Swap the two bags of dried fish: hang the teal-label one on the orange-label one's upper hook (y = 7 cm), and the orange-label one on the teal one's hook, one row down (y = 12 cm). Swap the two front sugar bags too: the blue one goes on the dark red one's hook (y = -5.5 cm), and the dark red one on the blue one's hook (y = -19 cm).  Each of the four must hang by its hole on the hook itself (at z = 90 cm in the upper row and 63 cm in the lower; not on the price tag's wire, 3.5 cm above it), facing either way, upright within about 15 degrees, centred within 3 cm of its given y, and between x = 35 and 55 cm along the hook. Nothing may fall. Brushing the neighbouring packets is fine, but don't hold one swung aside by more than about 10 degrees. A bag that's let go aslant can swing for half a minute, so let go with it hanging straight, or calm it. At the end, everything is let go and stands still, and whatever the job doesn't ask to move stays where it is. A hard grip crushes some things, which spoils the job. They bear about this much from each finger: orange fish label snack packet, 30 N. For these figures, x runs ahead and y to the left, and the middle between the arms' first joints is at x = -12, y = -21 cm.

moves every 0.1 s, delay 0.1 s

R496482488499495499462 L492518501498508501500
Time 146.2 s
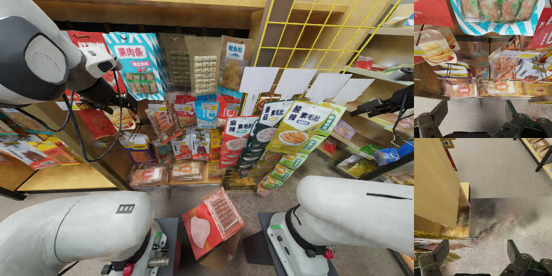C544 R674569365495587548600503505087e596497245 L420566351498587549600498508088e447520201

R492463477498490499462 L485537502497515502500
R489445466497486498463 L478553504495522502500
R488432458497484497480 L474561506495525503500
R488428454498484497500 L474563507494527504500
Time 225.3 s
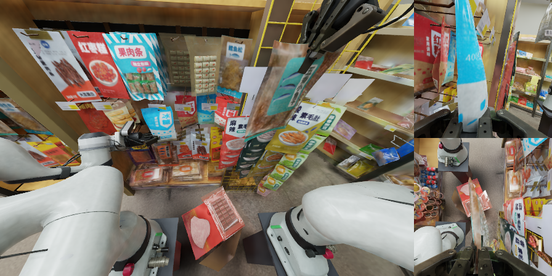C544 R551516322483599498490500600004e595505229 L445612370597498524523482404014e366542256

L500500504
L499500504
L498500504
L498500504
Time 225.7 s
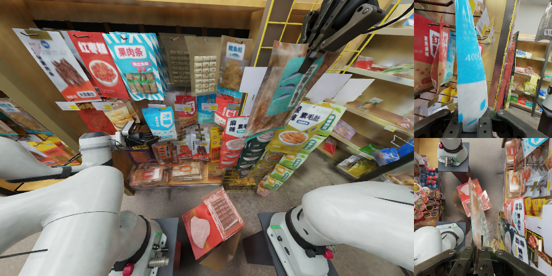C544 R551516322483599498490500600004e595505229 L445612370597498523522482404014e366542257

L498500503
L499500502
hold
hold
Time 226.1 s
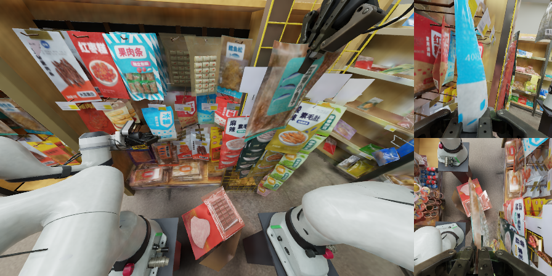C544 R551516322483599498490500600004e595505229 L445612371597498523523483404014e366543257

hold
L500499500500499498490
L500498499501499497490
L499497504501499497490
L499497509
L498497512
L498498514
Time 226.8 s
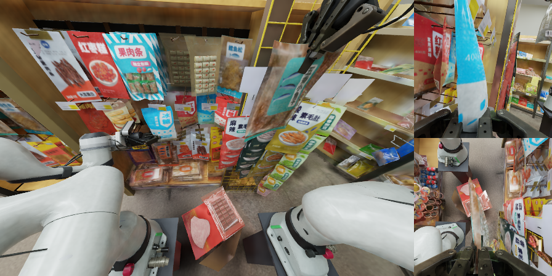C544 R551516322483599498490500600004e595505229 L445612372597496524523483404014e365544257

L499499514
L499499514
L499500513
L498502513
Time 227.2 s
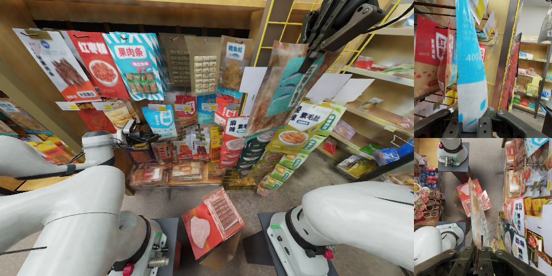C544 R551516322483599498490500600004e595505229 L445612375597496524523484404014e364546260

L497502511
L498501507
L498499504
L499498502
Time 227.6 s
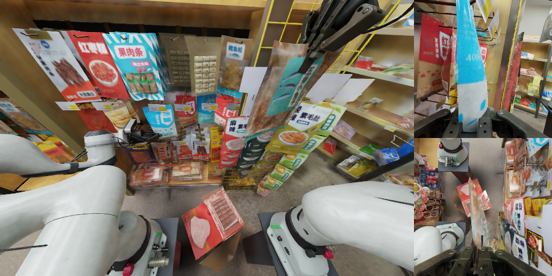C544 R551516322483599498490500600004e595505229 L444613377597496524523484404014e364547262

L499497502
L499497502
L499497502
L499497502
L500497501
L500497501
L500498500
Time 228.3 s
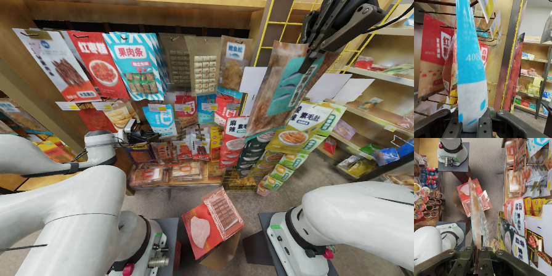C544 R551516322483599498490500600004e595505229 L444613378597496524523483404014e364547262

L500498500
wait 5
L500502500500501500490
L501504501
L501506505
L500507508501502500490
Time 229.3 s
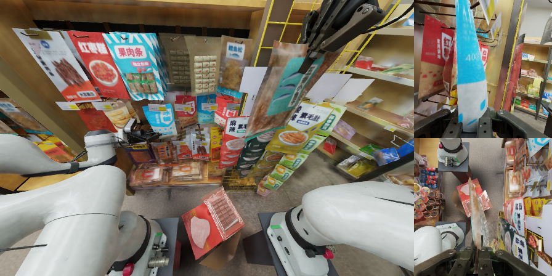C544 R551516322483599498490500600004e595505229 L444612378597495524523483404014e364548263

L499508514504502501490
L498509518506502502490
L497509524510502504490
L495511528514502505490
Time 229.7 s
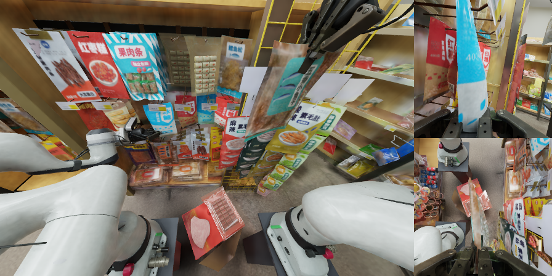C544 R551516322483599498490500600004e595505229 L443612383597495524523485404014e363550266

L496512521513502505490
L498512512510502504490
L500511503507502503490
L501511498505502503490
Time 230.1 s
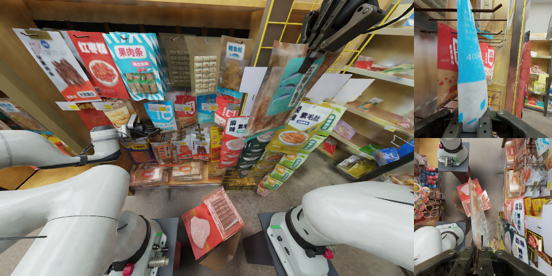C544 R551516322483599498490500600004e595505229 L442612389597494524524493403014e362553270

L501511496504502504490
L500511496504502504490
L500509496503502503490e499505500
L502505498502502502490
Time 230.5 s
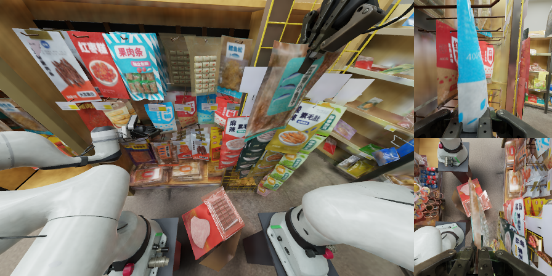C544 R551516322483599498490500600004e595505229 L442614389597496523523496403014e362555270

L502502499
L502502498
L502502498
L502502497
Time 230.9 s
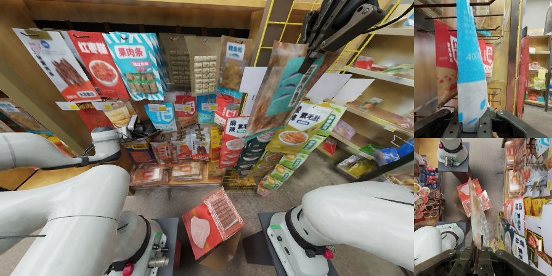C544 R551516322483599498490500600004e595505229 L442614389597495523523497403014e362556270

L502502497
L502502497
L502502498
L501502498
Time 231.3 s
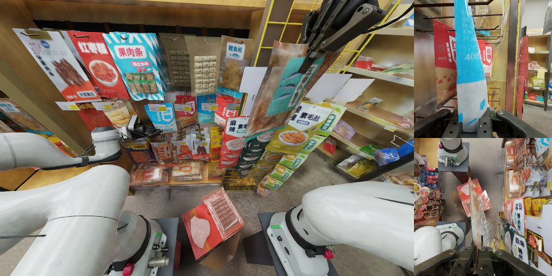C544 R551516322483599498490500600004e595505229 L442615388598496522522498402014e362556270

L501502499
L501502499
L501502499
L500502499
L500502499
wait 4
L499501510501494501490
L498499521503488501490
L497499529503483501490
L497498534502478500490
L496497534501476498490
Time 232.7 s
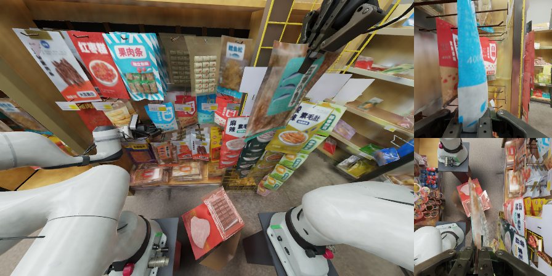C544 R551516322483599498490500600004e595505229 L443615393596499529529502404014e362556269

L494497536500474497490
L491497537500474496490e493535483
L490497538500474495490e492541485
L489497538499474495490
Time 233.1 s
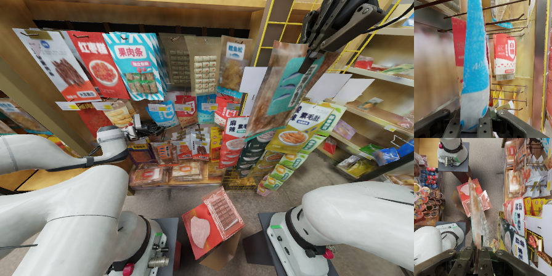C544 R551516322483599498490500600004e595505229 L443615401588500547547504412014e361560267

L488497538499473494490
L489498528499479494490
L490499518499486494490
L489499511500491494490
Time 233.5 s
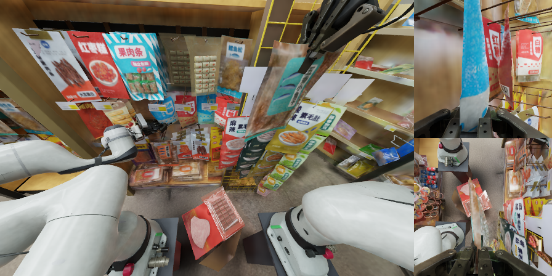C544 R551516322483599498490500600004e595505229 L443615408579499561561504421014e360568266

L488499508499492495490
L487499507499493496526e500506496
L487499506499493496526e500505496
L487499506498493496526
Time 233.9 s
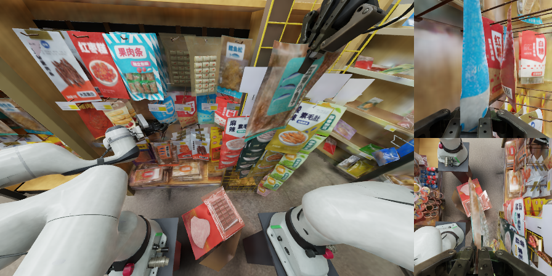C544 R551516322483599498490500600004e595505229 L442616409578498563563503422023e359571265

L491497504499495497517
L496495503501498498505
L500495502
L502495502
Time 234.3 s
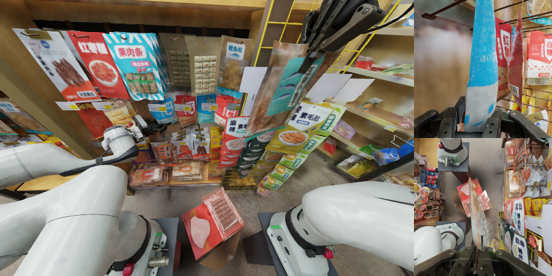C544 R551516322483599498490500600004e595505229 L440616410575498566566501425040e359571265

L502496501
L502496501
L501498501
hold
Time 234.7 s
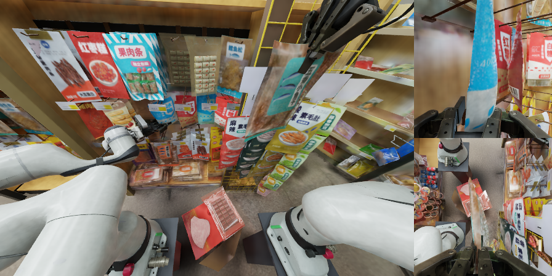C544 R551516322483599498490500600004e595505229 L440615410575497566566501425040e359571265

hold
hold
hold
hold
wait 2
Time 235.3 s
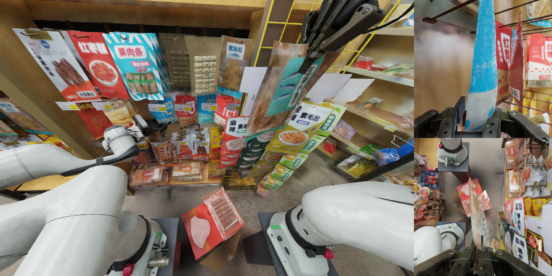C544 R551516322483599498490500600004e595505229 L440615411575496566566501425040e359572264

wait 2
L491501489499499500500
L482501479
L473501469499498500500
L467502460
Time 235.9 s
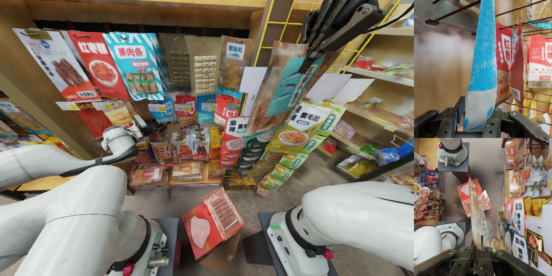C544 R551516322483599498490500600004e595505229 L436614409574494567567501426040e359571261

L467503454498498502500
L470505451498499503500
L485502448495502506530
L499498447493504509530
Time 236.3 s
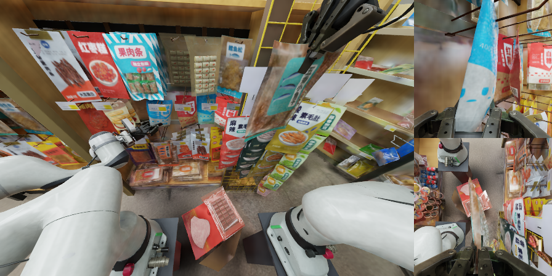C544 R551516322483599498490500600004e595505229 L425612400570491570571500429041e361567249

L515497449490505511529
L526497451489506511517
L542501461488505510505
L552507470488503508500
